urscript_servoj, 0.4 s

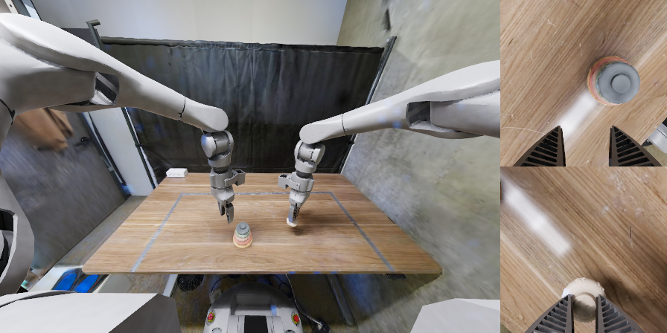R joints 43 -33 -129 -95 113 -64 -4, 334 -171 115, -1 0 -100, 75 -66 -1, 24. L joints -50 30 131 -102 -130 62 16, 301 132 155, 1 0 -100, -75 -66 -1, 49. Base. Camera -117 29 643, 87 0 -49, 1 -100 1
servoj([0.7455, -0.5779, -2.2552, -1.6498, 1.9774, -1.1149, -0.0637]) # right
rq_move(203) # right
servoj([-0.8795, 0.5315, 2.2841, -1.7858, -2.2706, 1.0756, 0.2720]) # left
rq_move(152) # left
set_base([0.000, 0.000, 0.0000])

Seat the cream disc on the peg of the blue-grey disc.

servoj([0.7515, -0.4414, -2.2306, -1.6094, 2.1987, -1.1039, -0.2129]) # right
rq_move(218) # right
servoj([-0.9376, 0.5956, 2.3414, -1.8298, -2.1747, 1.0789, 0.1788]) # left
rq_move(151) # left
set_base([0.000, 0.000, 0.0001])
